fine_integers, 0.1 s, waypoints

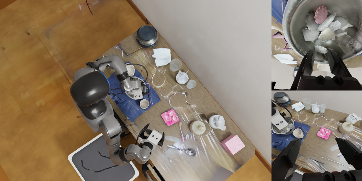R 163 -273 205, 75 32 -58, 37 -93 -3, 82. L 246 9 56, 14 19 -97, -89 46 -4, 29. Camera 81 -214 1182, 12 17 -98, 80 -60 0
16297,-27325,20498,-25813,-4800,-13193,8180,24639,881,5593,-15240,24819,1315,2871

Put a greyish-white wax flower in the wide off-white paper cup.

16298,-27326,20507,-25820,-4812,-13196,8180,23910,891,8597,-15940,25963,697,1750
